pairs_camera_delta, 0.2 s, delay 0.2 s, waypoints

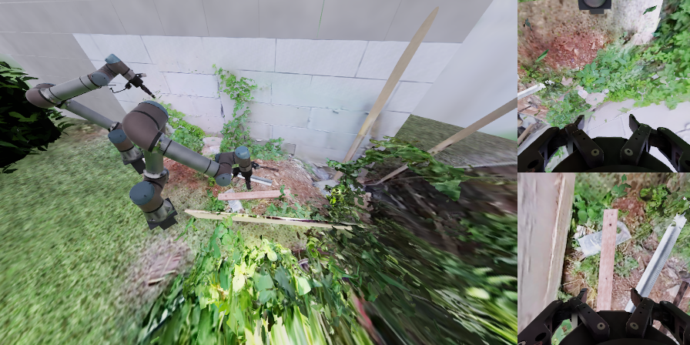R -66 80 1072, 9 64 77, -9 -76 64, 87. L -887 -641 1277, 36 41 84, -65 -53 54, 88. Camera 998, 0 -70 -71

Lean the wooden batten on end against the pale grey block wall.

R: position x=+24 y=+27 z=+27 rotation rx=+0.4 ry=+1.1 rz=+4.1
